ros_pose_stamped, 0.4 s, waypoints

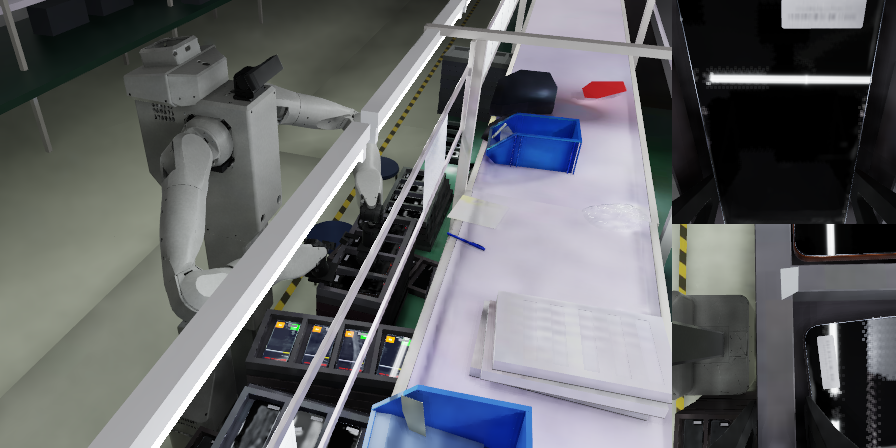R 348 -47 352, 0 47 -88, 100 2 1, 29. L 455 91 351, 0 0 -100, -4 100 0, 78. Camera 921 -1433 1603, -30 77 -56, 93 36 0
right_pose: {position: {x: 0.3476, y: -0.0472, z: 0.3520}, orientation: {x: -0.678, y: -0.694, z: -0.171, w: 0.170}}
right_gripper: {position: 0.0292}
left_pose: {position: {x: 0.4553, y: 0.0914, z: 0.3509}, orientation: {x: 0.020, y: -1.000, z: -0.001, w: 0.002}}
left_gripper: {position: 0.0777}

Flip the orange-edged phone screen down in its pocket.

right_pose: {position: {x: 0.3437, y: -0.0463, z: 0.3955}, orientation: {x: -0.665, y: -0.703, z: -0.186, w: 0.169}}
right_gripper: {position: 0.0298}
left_pose: {position: {x: 0.4567, y: 0.0916, z: 0.3834}, orientation: {x: 0.018, y: -1.000, z: 0.004, w: 0.002}}
left_gripper: {position: 0.0638}
